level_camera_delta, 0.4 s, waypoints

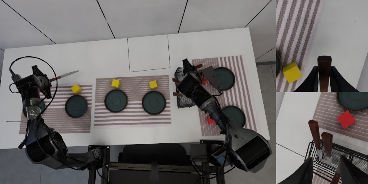R 185 765 229, 28 86 42, 38 30 -87, 34. L -542 778 214, -31 91 29, -31 -38 87, 15. Camera 979, -9 98 19, 100 9 0

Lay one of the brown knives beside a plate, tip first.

R500500500500500500499 L419559399478449491495
